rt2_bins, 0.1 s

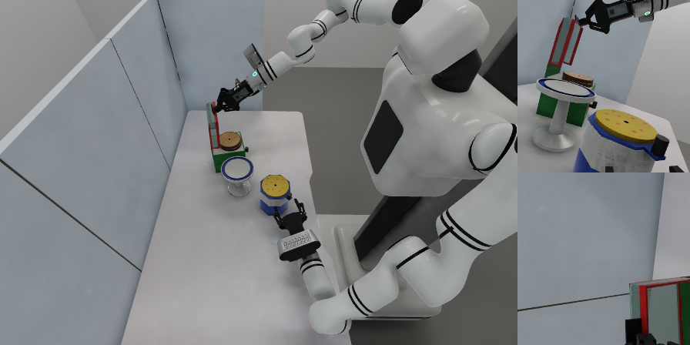R 520 -231 261, 83 19 -53, -52 -12 -85, 0. L 287 43 89, 22 -96 -19, -92 -27 28, 62. Camera 375 431 730, 0 -64 -77, -100 -1 0

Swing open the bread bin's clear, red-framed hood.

0 130 129 128 128 129 128 255 128 128 128 128 128 128 0
